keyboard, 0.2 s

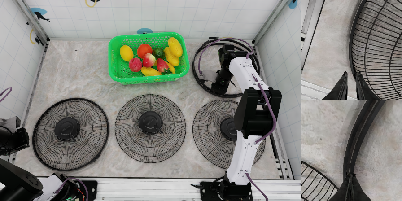R 311 827 434, 0 100 -2, 42 1 91, 0. L -488 775 165, -2 100 6, 90 -1 44, 11. Camera 857, 0 91 42, 100 0 0

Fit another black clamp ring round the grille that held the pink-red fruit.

R> d1 z15
